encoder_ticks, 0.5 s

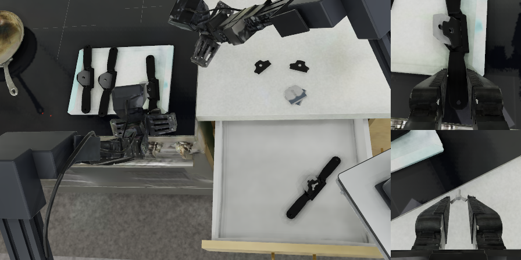R joints 18 42 8 -1 0 -23, 537 -129 74, 59 19 -78, 56 -80 23, 22. L joints -30 46 25 -12 -30 8, 446 63 28, 68 -28 -68, -38 -93 0, 24. Camera 2 3 850, 39 -2 -92, -42 -90 -16
2250,2526,2135,2040,2045,1788,22,1703,2577,2332,1909,1703,2143,24

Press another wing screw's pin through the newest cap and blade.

2319,2560,1937,2151,2385,1587,19,1703,2577,2332,1909,1703,2143,12
